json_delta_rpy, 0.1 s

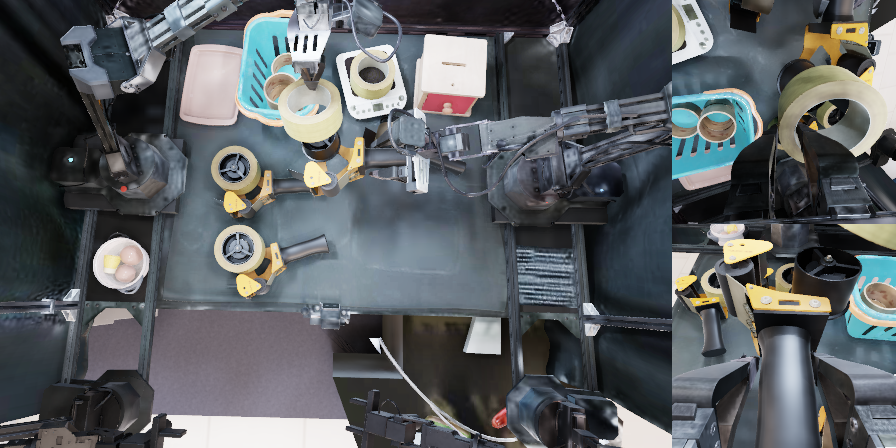R -15 -74 215, 0 82 -57, 100 2 3, 42. L 99 47 309, -31 -10 -94, -95 2 31, 18. Camera -280 -4 959, 18 0 -98, 3 -100 0

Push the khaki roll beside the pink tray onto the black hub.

{"right": {"grip": 0.49}, "left": {"position": {"x": 0.3, "y": -0.6, "z": -2.0}, "rotation": {"roll": -0.2, "pitch": 0.1, "yaw": 0.0}, "grip": 0.00}}
